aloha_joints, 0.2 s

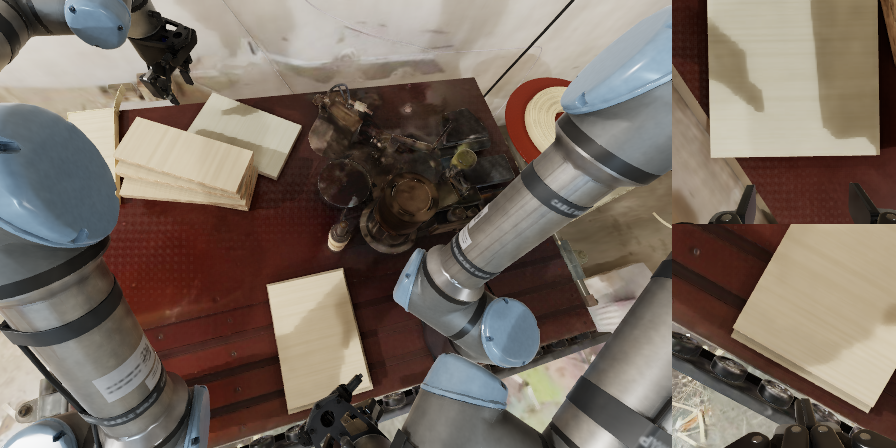R joints 43 -66 -137 -69 83 103, -70 -47 133, 11 6 -99, 50 -87 0, 0. L joints -93 -128 -70 -75 84 120, 707 161 103, -7 -11 -99, -83 56 0, 67. Camera 83 -1 748, 30 -19 -93, -24 -96 12
[-1.629, -2.238, -1.229, -1.308, 1.465, 2.101, 0.76, 0.751, -1.150, -2.387, -1.201, 1.452, 1.792, 0.00]

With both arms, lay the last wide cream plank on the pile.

[-1.623, -2.247, -1.220, -1.307, 1.468, 2.100, 0.76, 0.751, -1.150, -2.387, -1.201, 1.452, 1.792, 0.00]
